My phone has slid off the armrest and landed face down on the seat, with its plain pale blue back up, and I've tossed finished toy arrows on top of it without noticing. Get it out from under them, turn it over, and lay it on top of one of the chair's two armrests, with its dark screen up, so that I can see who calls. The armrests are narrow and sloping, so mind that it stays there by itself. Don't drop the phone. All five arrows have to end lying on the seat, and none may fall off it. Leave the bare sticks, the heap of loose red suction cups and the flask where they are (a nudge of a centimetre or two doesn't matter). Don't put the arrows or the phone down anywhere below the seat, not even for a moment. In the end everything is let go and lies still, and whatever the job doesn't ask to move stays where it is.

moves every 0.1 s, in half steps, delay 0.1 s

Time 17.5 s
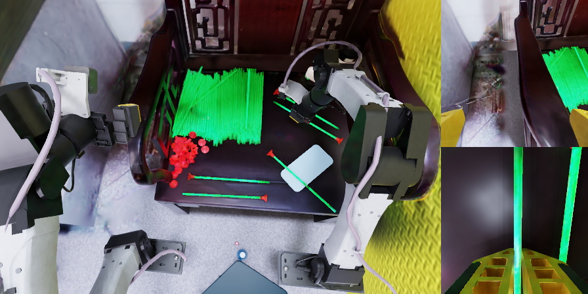C568 R558678346479597514560501580007 L442604313510556582599500488094

R501496504501500499514
R500498503
hold
hold
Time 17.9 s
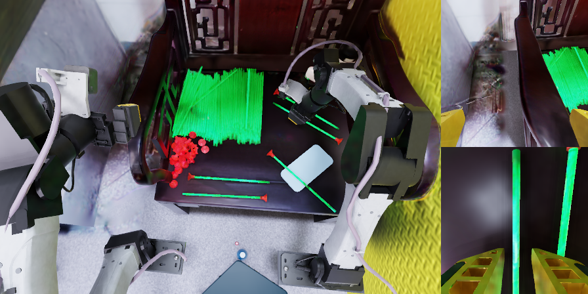C568 R558678346479597514560501580023 L442604313510556582599500488094

R499464496
R499426493
R480422458504506499516
R462424427513510498516
R445444379508516497508
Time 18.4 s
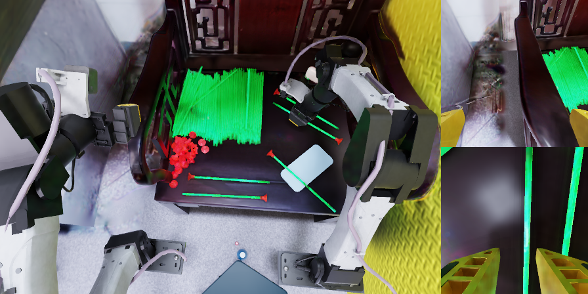C568 R557672341479597511560504580035 L442604313510556582599500488094

R432466361504518499500
R433488351499522499500
R440496352499524499500
R456518387500522500500
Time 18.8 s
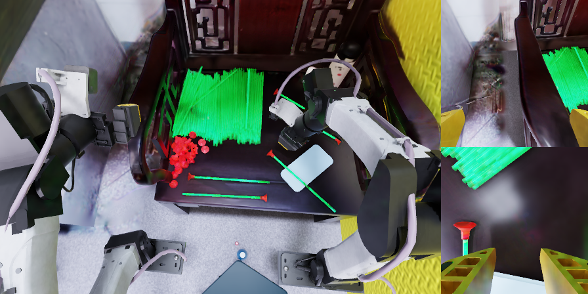C568 R546666319480597515564501577039 L442604313510556582599500488094

R471540418501520499500
R490554451499516499500
R498556465494512497500
R501540482497508497500
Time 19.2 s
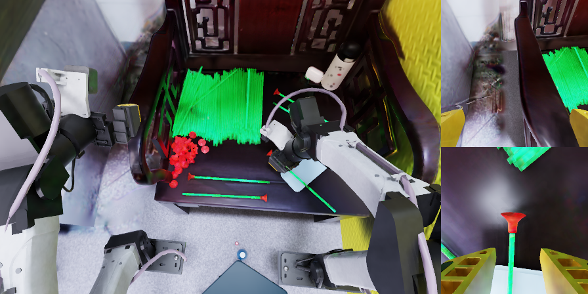C568 R541672308481597518569500572039 L442604313510556582599500488094

R501536484497506497500
R501532479494504497500
R501524479494504497500
R500518480
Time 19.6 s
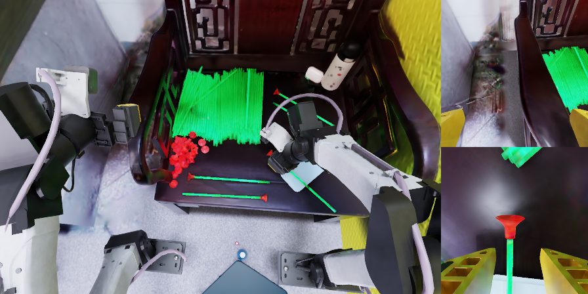C568 R541675308481596519570500571039 L442604313510556582599500488094

R501516482
R501516482
R501516482
R500512486
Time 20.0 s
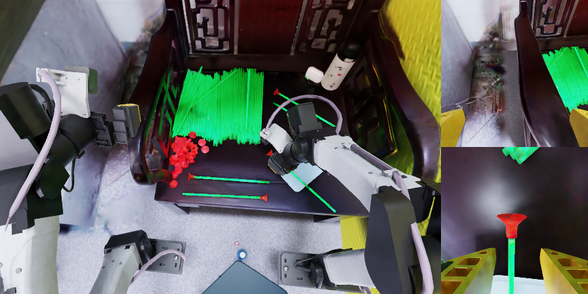C568 R541676307482597518571500571039 L442604313510556582599500488094

R501506493
hold
hold
hold
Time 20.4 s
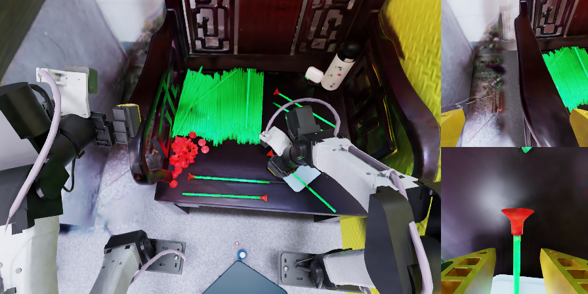C568 R541677306483597517571501570039 L442604313510556582599500488094

hold
R500498500500500500461
R500498500500500500461
R500498500500500500486
hold
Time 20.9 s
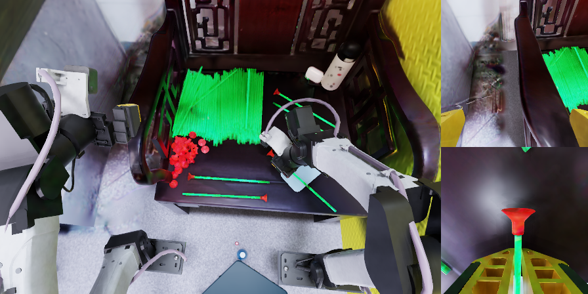C568 R541677306483597517572501570004 L442604313510556582599500488094

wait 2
R500466503
R500432506
R506420559509494503497
R511420620520490505497
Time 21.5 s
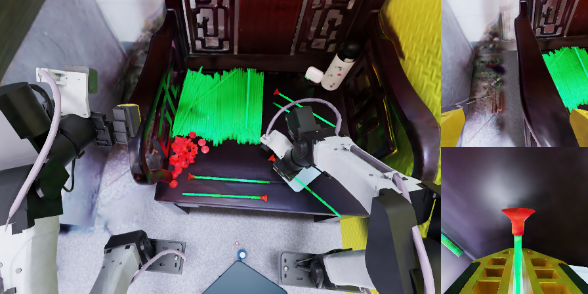C568 R542674303484598510571504570004 L442604313510556582599500488094

R521448647517484505497
R531484643506480506497
R530500638503476506497
R527500638506474506497
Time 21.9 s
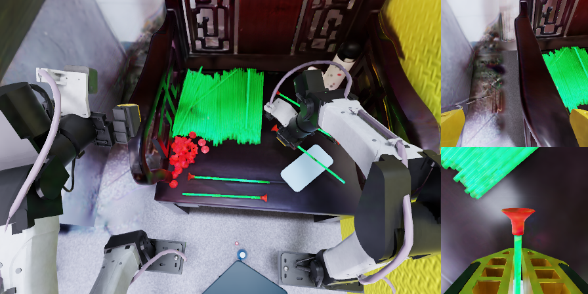C568 R545668325483597515568501573004 L442604313510556582599500488094

R518520607509478506497
R514544575509484506497
R506548537504488507497
R504538524503492506497
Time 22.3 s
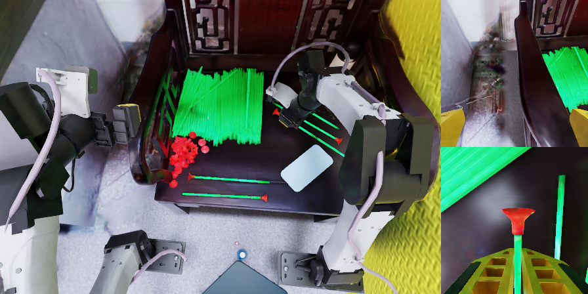C568 R548673339481597514562501579004 L442604313510556582599500488094

R504518518504494507497
R504510513504496507497
R506508508503498506497
R506510506
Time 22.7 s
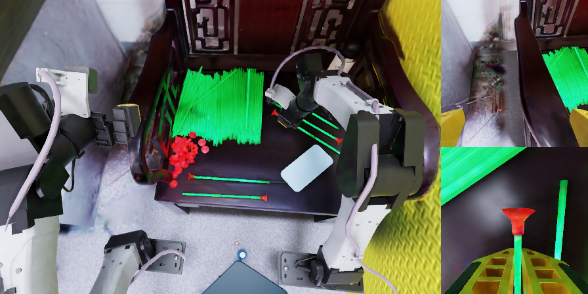C568 R548676342480597516560500580004 L442604313510556582599500488094

R504510501
R506510500
R506510500
R506510500
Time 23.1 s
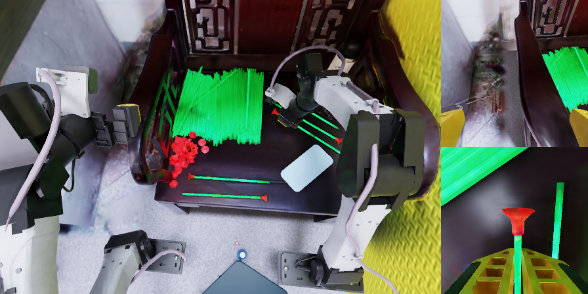C568 R548676342480597516560499580004 L442604313510556582599500488094

R504510499
R501508499
hold
hold
